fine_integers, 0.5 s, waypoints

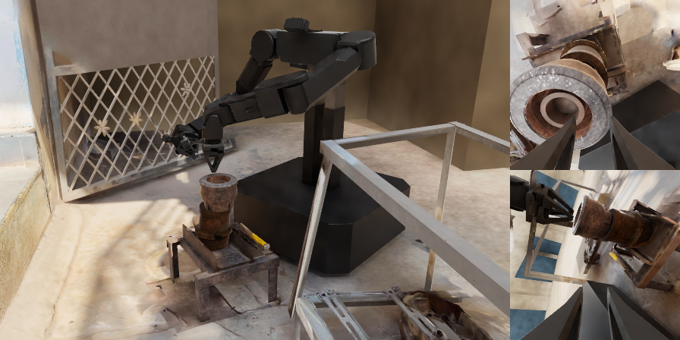R 471 -285 427, 34 91 -24, 28 -34 -90, 25. L 586 -53 458, 2 0 -100, -60 -80 -1, 34. Base. Camera 1593 1042 989, -70 -63 -34, -67 74 0
47052,-28517,42739,-18429,-359,-5292,2462,58590,-5339,45772,-29789,9832,-384,3426,0,0,0

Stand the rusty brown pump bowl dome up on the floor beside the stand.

47052,-28518,42735,-18411,-370,-5293,2413,56786,-4806,45844,-29123,11865,66,3485,0,0,4
